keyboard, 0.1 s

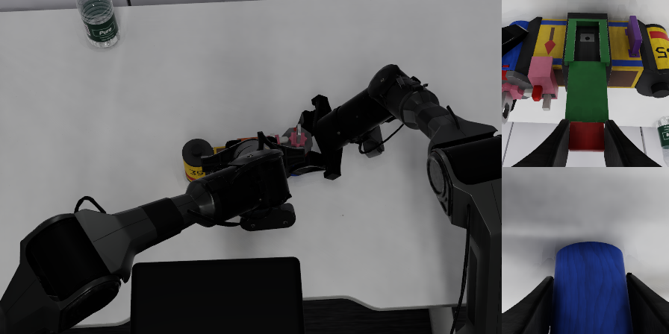R 78 1114 578, -61 79 -6, 10 0 -99, 49. L -1 998 522, -6 80 60, -99 0 -10, 23. Camera 1144, 0 89 45, 100 0 0

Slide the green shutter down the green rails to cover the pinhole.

R> x12 L> x11
